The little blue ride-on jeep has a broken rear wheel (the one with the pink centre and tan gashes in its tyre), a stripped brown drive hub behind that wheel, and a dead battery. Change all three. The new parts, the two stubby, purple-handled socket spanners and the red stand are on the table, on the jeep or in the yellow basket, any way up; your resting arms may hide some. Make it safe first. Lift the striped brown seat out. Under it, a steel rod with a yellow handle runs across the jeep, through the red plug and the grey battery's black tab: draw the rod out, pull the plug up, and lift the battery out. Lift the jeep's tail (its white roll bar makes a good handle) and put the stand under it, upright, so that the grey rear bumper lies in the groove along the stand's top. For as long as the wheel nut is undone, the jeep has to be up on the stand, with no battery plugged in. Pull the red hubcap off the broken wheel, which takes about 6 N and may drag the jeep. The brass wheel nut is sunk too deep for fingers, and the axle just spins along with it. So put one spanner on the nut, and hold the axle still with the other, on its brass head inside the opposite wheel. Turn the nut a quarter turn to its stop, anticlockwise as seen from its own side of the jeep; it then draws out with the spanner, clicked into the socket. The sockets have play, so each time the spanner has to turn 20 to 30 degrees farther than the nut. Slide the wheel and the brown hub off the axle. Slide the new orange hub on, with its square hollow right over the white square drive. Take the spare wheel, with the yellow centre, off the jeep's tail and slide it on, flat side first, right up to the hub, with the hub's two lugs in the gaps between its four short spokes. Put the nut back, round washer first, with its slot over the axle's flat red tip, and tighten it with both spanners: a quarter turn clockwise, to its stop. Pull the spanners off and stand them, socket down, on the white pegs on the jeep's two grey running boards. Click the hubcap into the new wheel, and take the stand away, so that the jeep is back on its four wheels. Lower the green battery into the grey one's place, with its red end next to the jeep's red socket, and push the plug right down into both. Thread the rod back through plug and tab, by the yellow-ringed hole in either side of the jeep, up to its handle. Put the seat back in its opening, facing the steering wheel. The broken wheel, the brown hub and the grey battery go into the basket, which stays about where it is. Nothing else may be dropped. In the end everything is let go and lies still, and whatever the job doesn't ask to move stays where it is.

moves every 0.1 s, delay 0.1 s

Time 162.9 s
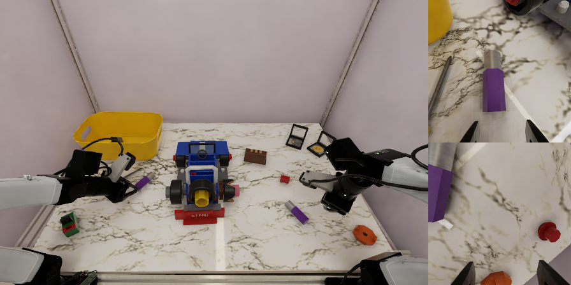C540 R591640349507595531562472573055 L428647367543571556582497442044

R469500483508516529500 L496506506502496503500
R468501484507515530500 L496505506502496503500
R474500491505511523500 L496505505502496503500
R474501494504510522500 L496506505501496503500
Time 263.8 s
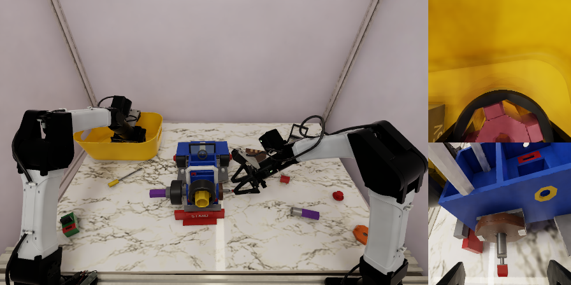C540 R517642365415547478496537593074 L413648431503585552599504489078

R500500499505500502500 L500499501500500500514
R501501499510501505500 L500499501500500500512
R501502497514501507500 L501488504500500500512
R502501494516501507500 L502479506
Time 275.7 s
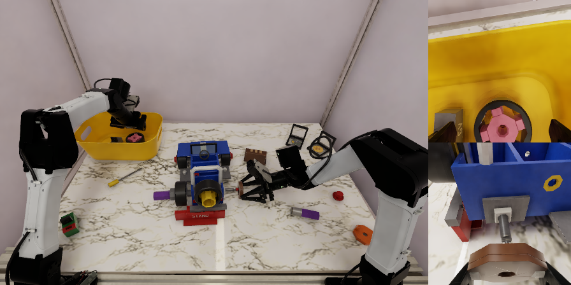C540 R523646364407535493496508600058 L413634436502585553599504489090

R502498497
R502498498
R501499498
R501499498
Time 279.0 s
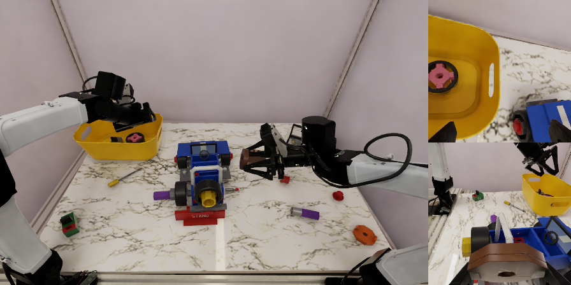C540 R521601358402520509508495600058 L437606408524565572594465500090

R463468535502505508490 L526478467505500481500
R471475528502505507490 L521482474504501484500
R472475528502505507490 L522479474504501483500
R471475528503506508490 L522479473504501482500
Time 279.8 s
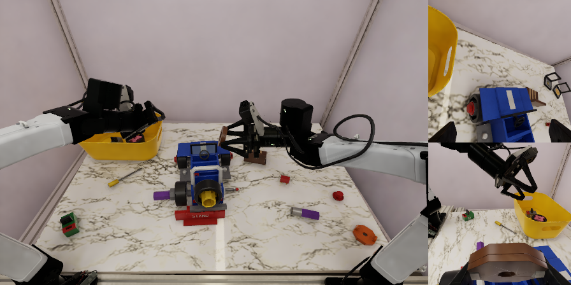C540 R504590371401510511510494599058 L452595390545549575577437495090

R476480524502505508490 L529479468500505478500
R478482521502505507490 L530480468500506478500
R480484519502505507490 L528482470499506479500
R483487517501505506490 L529483469498507479500
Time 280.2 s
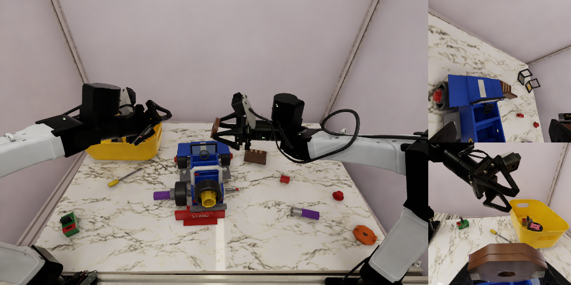C540 R500587375401506512512493599058 L462590381557539573564423491090

R486488515501505506490 L530481469498508479500
R488489513501504505490 L527483473498507481500
R489490511501504505490 L527485475498507482500
R490490511501504504490 L524486478498507483500
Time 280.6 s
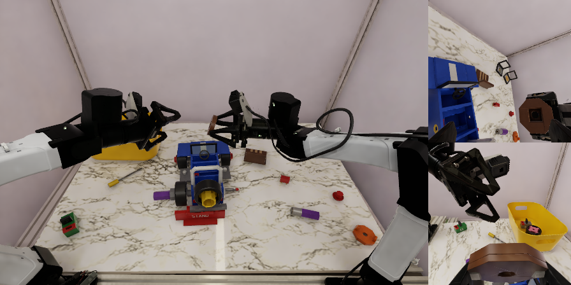C540 R498587376401505513512494599058 L470586374566531568551415489090

R491491510501504504490 L522487480498507484500
R491492510501504504490 L520489485498506487500
R491492509501504503490 L517491490498505489500
R491493510501504503490 L515494493499504491500
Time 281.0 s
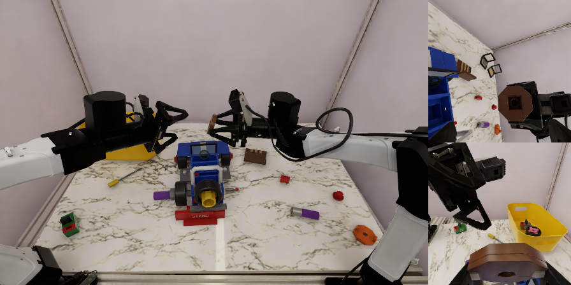C540 R498586377401504513512493599058 L478582369574523564538408489090

R491493510501504503490 L513497495499503493500
R491493509501504503490 L512501498499503495500
R491493509501504503490 L511503501499502497500
R491493509501504503490 L510503503
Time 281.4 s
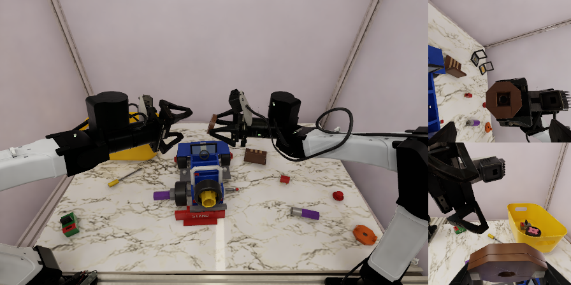C540 R498586377401504513512493599058 L481582368576520562533406489090

R491493509501504503490 L509502503
R491493510501504503490 L508498502
R492494508501503503490 L506493503502501497500
R496496506500503503490 L504491502502501497500
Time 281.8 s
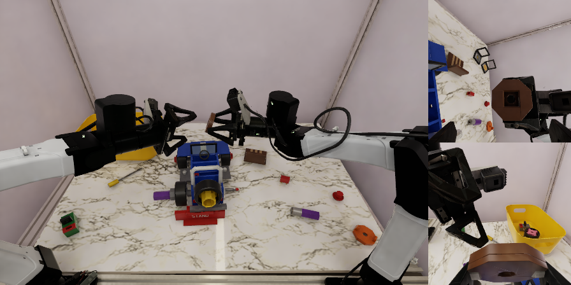C540 R497585377401503514514493599058 L483585369576522561534406491090

R498497505500502502490 L503490502502501497500
R498497504 L502491501502501497500
R498498504 L502491500502501497500
R498498503 L502493500502501498500
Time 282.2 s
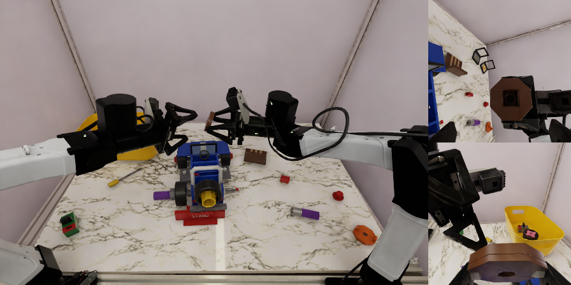C540 R496585378401502515514493599058 L483584369576521561533406491090

R498498504 L502493500
R498498504 L502493500
R498498504 L502493500
R498498503 L502493500
R498498503 L502493500
R498498503 L502494500
R498498503 L501496500
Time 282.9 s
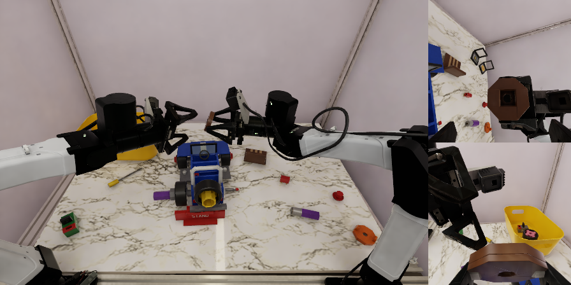C540 R496585378401502515515493599058 L484583370576520561532406490090

R498498502 L501498500
R498498502
R499498502
R498498502
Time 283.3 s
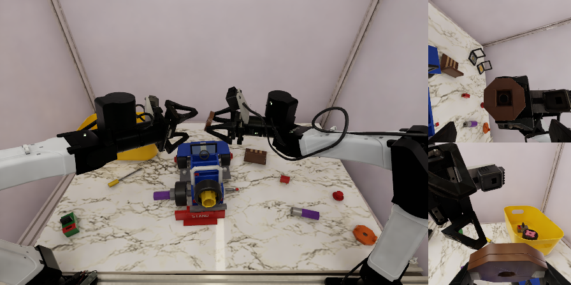C540 R496585378401502515515493599058 L484582370577519561532406489090

R498498502
R499498502
R499498502
R498498502
R499498502
R499498502 L505501504
R499498502 L511501507500500499500
R499498502 L516502510
R498498502 L518503509
R499499502 L518501508
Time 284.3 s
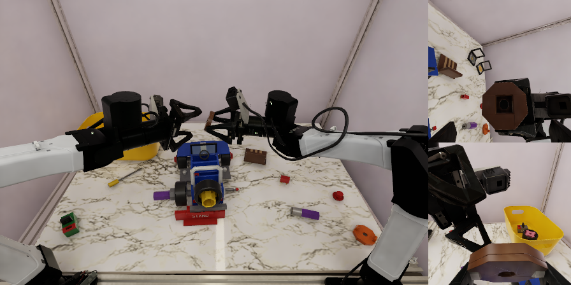C540 R496585379401502515515493599058 L488584372578519560532406489090

R499499501 L516499507
L510498506
L508499505500498498500
L506499505500498498500
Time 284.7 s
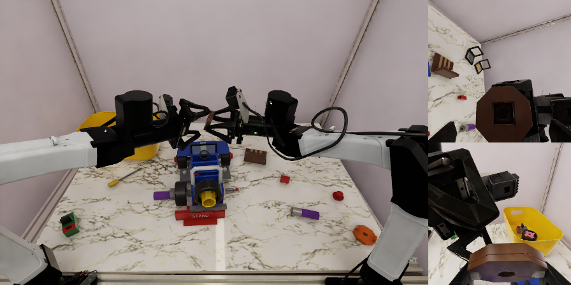C540 R496584379401501516515493599058 L492584374579518559531406488090

L506500505500497498500
L506500506
L506500506
L506499506
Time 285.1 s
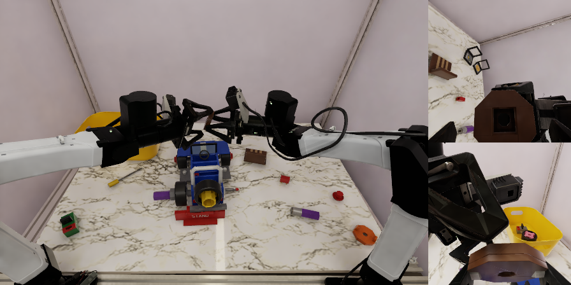C540 R496584379401501516516493599058 L494584375579518559530405488090

L504499506
L503500504
L502500503
L501500502
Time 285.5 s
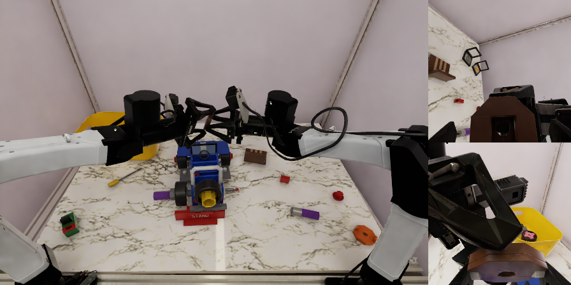C540 R496584379401501516516493599058 L496584377579517559530405488090

hold
hold
hold
hold
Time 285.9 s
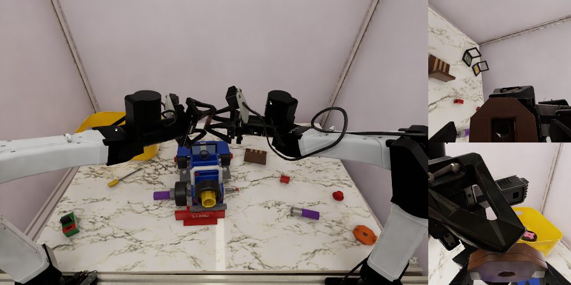C540 R496584379401501516516493599058 L496584377578517560530405488090

hold
hold
hold
L500501500500501500460
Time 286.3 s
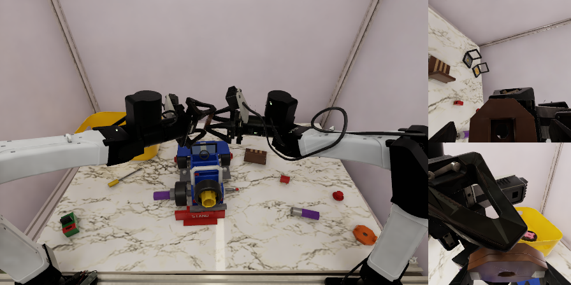C540 R496584379401501516516493599058 L496584377577517561530405489090

L500501500500501501460
L500501500500501501460
L500501500500501500460
L500500500500501500460
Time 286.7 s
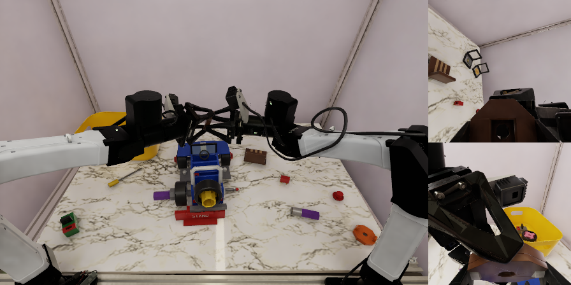C540 R496584379401501516516493599058 L496584377577517561530405489058

L500500500500501500460
hold
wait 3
R500500500500500500520
R500501500500500500520
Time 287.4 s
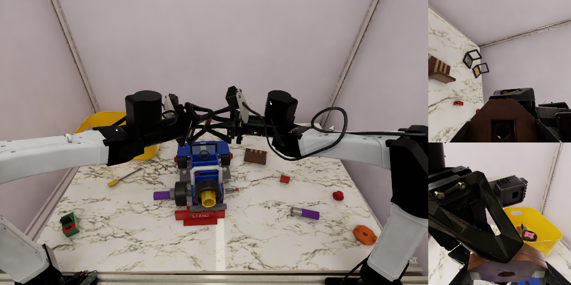C540 R496584379401501516516493599058 L496584377577517561530405489058

R500500500500500500519
hold
hold
hold
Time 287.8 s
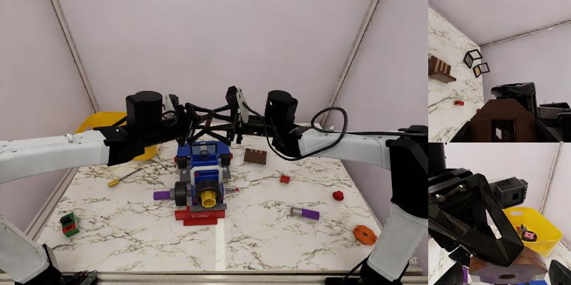C540 R496584379401501516516493598076 L496585377577517561530405489058

L500499499
R509501498
R519501497
R528502495
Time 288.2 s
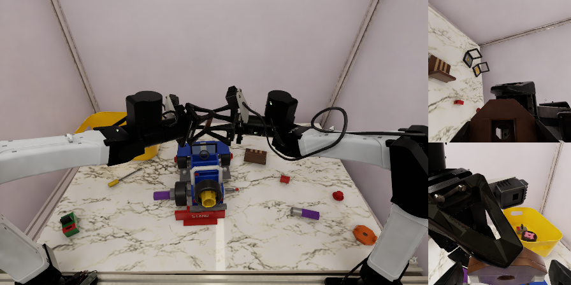C540 R496584379401501516516493598076 L496585377578517561530405489058

R533500492
R529492493
R526487491503499502500
R522489490502498501500
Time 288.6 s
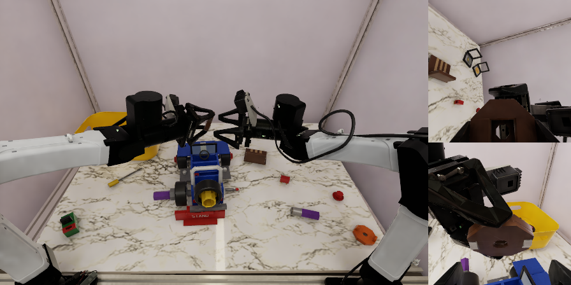C540 R503586379401502517517494598076 L496585377578517561530405489058

R523494490
R521496492
R519497492
R517498492
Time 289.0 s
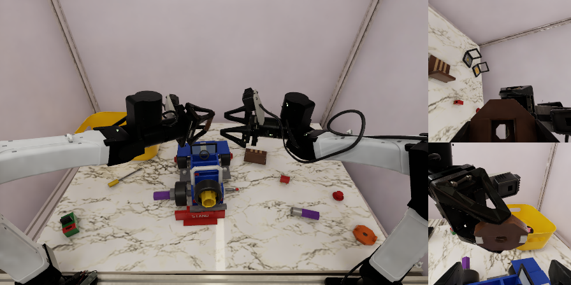C540 R507585378401501517517493598076 L496584377578517561530405489058

R517499493
R517499493
R515498493
R514498493
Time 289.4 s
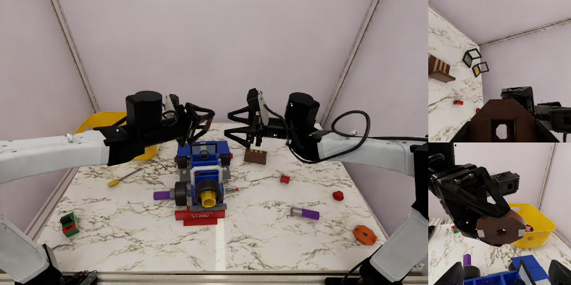C540 R510585377401501516516494598076 L496584377578517561530405489058

R512498493
R510498494
R509498494
R509498494
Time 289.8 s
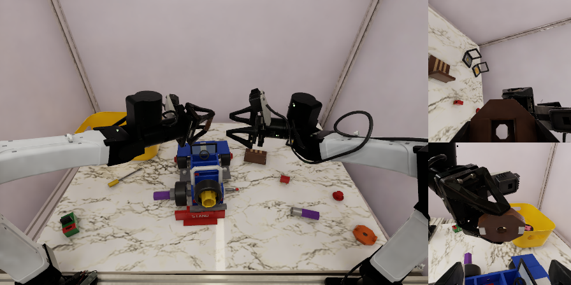C540 R510585377401501516516493599076 L496584377578517561530405489058

R509498494
R509498494
R509498495
R509498495
R507498496
R505500496
R505501497
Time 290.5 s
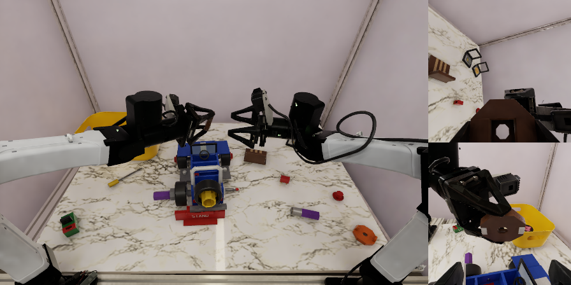C540 R511584377401501516516493599076 L496584377578517561530405489058

R504501497
R504501497
R505501497
R505501497
R504501497
R505501497
R505501497
R504501497
R515507493500505496500 L488506508501497506490
R526513488500509492500 L476511516501495512490
R532517486500512490500 L469515520501493515490
R535517488501514488500 L463517524501492518490
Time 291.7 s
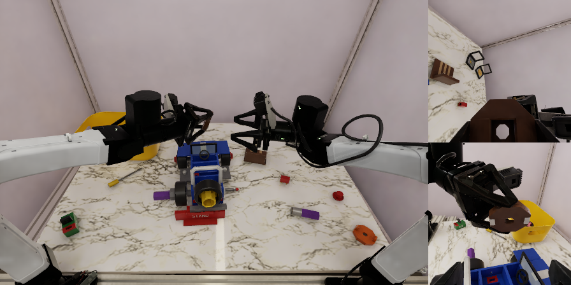C540 R515586374402504518518494598076 L493586379576520562534407488058

R535522491501514486500 L462517523501492520490
R533529494499514485500 L464514522501493519490
R533532494498514484500 L462512524501493520490
R532532493497513483500 L461510525501493520490
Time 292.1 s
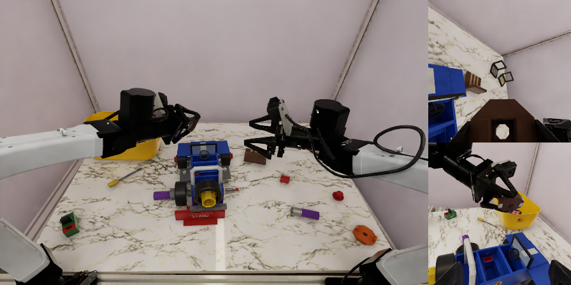C540 R525588369406513532530488595076 L481592387566533568552415491058

R531531493497512483500 L462511525500493520490
R531530492497511482500 L461516526499493521490
R532532491497510482500 L461521527497493522490
R531533490497510482500 L461526528496493522490
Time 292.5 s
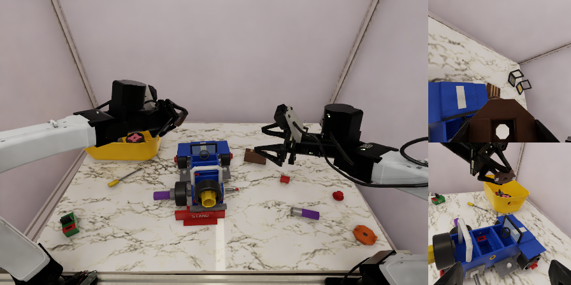C540 R532591367411522541538485591076 L472592393558539572563423492058

R532534490496509481500 L460530529494494523490
R532534489496508480500 L459532528493494523490
R533533489496508480500 L459530527492495523490
R533532488496507480500 L459529526492496523490
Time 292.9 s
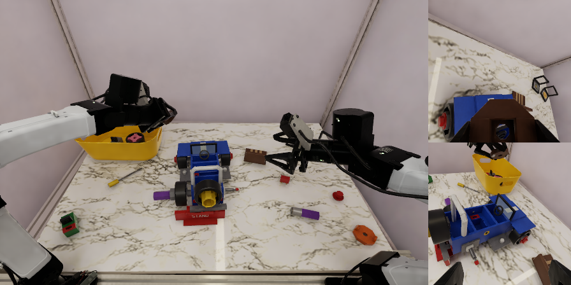C540 R542597364421536549544479587076 L459598402544552574578437498058

R533531487496507480500 L458530525491497523490
R533532487495506479500 L457531525490497522490
R526527490495504483500 L467527517491497518490
R526526489495504483500 L468527516490498517490
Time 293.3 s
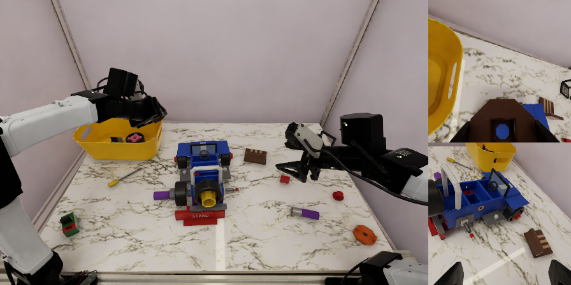C540 R550602361430549552546474585076 L448603411532562572587451503058

R527523489496503482500 L467527516489499517490
R531521487497504481500 L461528522489499519490
R525515489498503484500 L465526517490498516490
R526515489497502484500 L465530514488499516490
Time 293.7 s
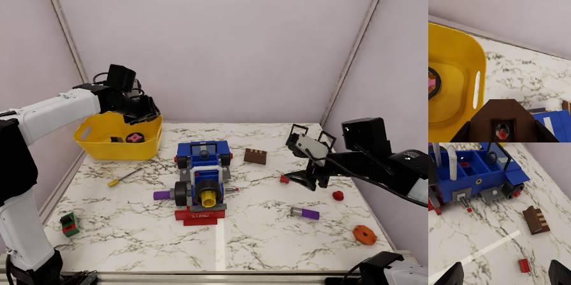C540 R557608358440560553545470584076 L439607417523569569593463505058

R528516488496502482500 L466530513487500516490
R531516487496502481500 L463529518487501517490
R534516485495501478500 L457534519486501518490
R537517483495501477500 L455538516484501518490
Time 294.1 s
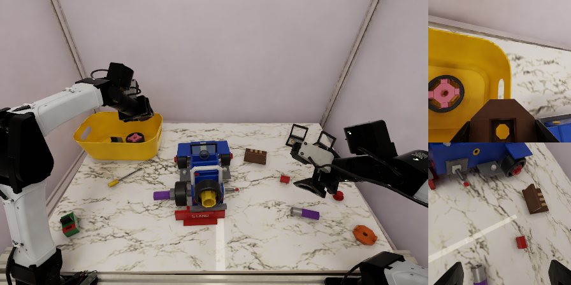C540 R564613355451570553542466584076 L431611424515576563597475506058

R533516485495500479500 L464535510485501516490
R536519483493499477500 L466535508484502515490
R540521481491499475500 L467535507483503514490
R544523479489498473500 L468535506484503513490
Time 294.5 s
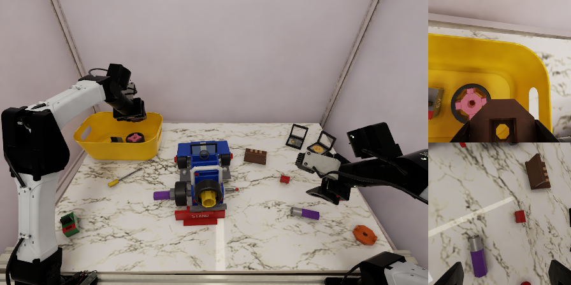C540 R573617351467580550537462585076 L422618431508582556599487505058

R546524477488498472500 L469539503484502512490
R546525476486496471500 L476542494486501510490
R546526475484495471500 L484539492488501507490
R546528475482495472500 L490537491491500505490
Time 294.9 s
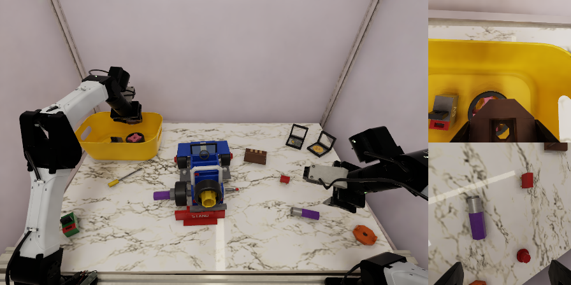C540 R584623347484589543529462588076 L416624434503587550600495503058

R547529474480494472500 L492539493493499504490
R546530472479494473500 L492539494494498503490
R546532470477493474500 L492532496496498503490
R545534468475493475500 L493520499498498503490
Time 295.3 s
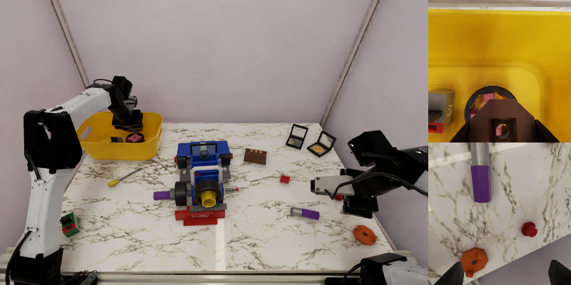C540 R597630343508595530517469593076 L415635432502589545600497502058

R543532469474493477500 L493513500499498503490
R532523474479494482500 L493509499498498503490
R528520476480494485500 L493509497497498502490
R525518477481494487500 L493510495496498502490
